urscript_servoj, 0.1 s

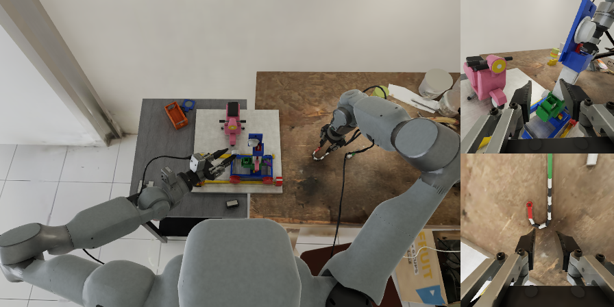R joints -120 -59 44 82 -148 -19 41, 521 -321 80, -1 6 -100, -79 -61 -3, 27. L joints 19 -25 54 -116 -74 -16 -1, 458 23 172, 62 -76 -19, -70 -64 31, 36. Camera -7 4 1229, 40 2 -91, 1 -100 -1
servoj([-2.0921, -1.0360, 0.7660, 1.4236, -2.5831, -0.3397, 0.7085]) # right
rq_move(186) # right
servoj([0.3230, -0.4422, 0.9424, -2.0259, -1.2898, -0.2751, -0.0174]) # left
rq_move(164) # left

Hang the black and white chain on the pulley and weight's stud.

servoj([-2.1119, -1.0615, 0.7464, 1.4369, -2.6397, -0.3022, 0.6751]) # right
rq_move(184) # right
rq_move(162) # left
